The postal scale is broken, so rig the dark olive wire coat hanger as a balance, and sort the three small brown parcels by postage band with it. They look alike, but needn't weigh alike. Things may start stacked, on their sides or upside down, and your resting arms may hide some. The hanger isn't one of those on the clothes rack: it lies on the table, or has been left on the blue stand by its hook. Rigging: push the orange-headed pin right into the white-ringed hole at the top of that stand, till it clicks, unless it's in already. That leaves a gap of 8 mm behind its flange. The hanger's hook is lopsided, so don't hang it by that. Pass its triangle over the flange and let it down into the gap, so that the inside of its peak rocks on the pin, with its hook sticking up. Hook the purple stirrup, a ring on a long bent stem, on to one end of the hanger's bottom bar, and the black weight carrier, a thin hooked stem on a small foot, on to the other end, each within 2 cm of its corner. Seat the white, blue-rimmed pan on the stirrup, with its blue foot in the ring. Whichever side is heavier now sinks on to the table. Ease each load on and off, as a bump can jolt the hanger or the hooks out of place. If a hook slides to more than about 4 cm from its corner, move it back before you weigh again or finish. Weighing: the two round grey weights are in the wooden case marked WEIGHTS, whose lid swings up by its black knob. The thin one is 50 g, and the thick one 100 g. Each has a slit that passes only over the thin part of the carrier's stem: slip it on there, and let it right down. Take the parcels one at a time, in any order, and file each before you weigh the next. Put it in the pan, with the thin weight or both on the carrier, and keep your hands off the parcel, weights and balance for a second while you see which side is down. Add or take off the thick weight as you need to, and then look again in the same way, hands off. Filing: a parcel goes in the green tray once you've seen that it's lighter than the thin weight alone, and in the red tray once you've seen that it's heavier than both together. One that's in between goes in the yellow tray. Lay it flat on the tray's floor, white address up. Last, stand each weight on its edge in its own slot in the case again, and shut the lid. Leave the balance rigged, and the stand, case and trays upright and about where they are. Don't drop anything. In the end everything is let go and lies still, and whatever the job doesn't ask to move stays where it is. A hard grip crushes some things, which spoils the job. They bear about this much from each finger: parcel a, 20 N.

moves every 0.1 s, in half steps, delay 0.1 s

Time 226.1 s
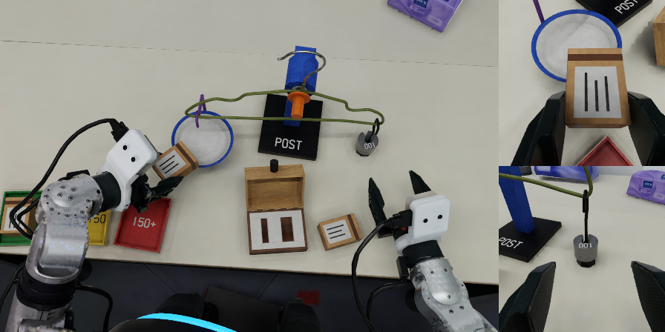C569 R548659309483521596598499518058e566623230 L464659311560562551565500424042e428647252

L450502477508482500500
L440510478509472502500
L435516477507470502500
L435508483509466504500
L433510484507462502500
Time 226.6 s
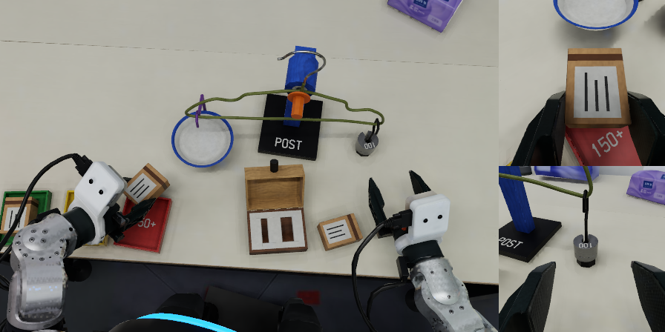C569 R548659309483521596598499518058e566623230 L454662305553560560575500433042e428648237

L441512484504464501500
L449508488503470503500
L457508489501474504500
L461510486499474502500
L458512483497470503500
